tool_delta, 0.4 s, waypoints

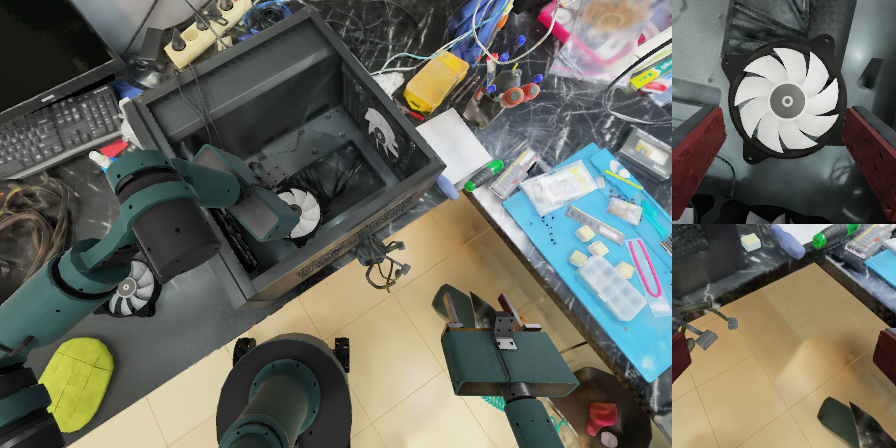R 241 524 -4, 1 62 79, 100 -1 -1, 86. L -103 502 173, 24 94 25, 71 0 -70, 54. Camera 651, 0 97 25, 100 0 0

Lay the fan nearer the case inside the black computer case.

R500500500 L505495410499500500499
